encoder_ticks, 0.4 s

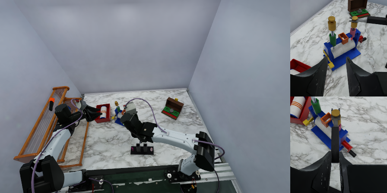R joints 61 85 71 -17 42 18, 295 5 236, 88 25 -41, 29 -96 4, 15. L joints 11 77 53 10 71 14, 359 214 251, 49 -87 -8, -87 -50 0, 33. Camera -111 -68 879, 67 -4 -74, -8 -100 -2
2741,3013,2853,1859,2521,2249,15,2169,2929,2650,2158,2859,2210,33

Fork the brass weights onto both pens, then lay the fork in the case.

2782,2969,2820,1805,2571,2293,0,2169,2929,2650,2158,2859,2210,34
